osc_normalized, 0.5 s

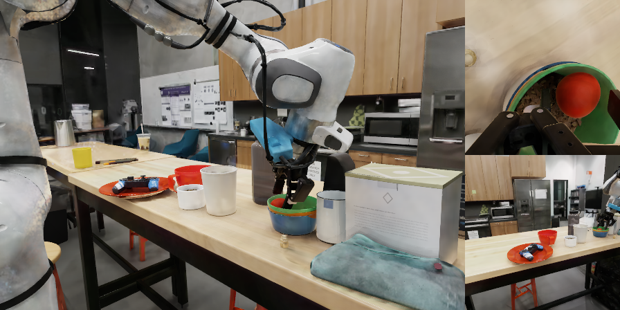R 454 -227 73, 17 39 -91, 64 66 40, 55. Camera -180 -481 282, 85 51 -15, 51 -86 -4

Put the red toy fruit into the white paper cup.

[0.001, 0.009, -0.025, 0.000, 0.000, 0.000, -0.26]
